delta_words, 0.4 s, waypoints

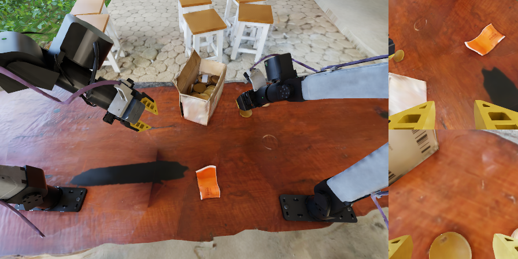R 198 489 462, -31 77 56, 88 1 48, 63. L -114 323 245, 73 68 -10, -44 36 -82, 28. Camera 552, -2 84 55, 100 2 0

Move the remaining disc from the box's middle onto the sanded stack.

R right 11 down 12 near 26 tipnear 13 cw 1 tipright 7 open 1 L right 0 tipnear 1
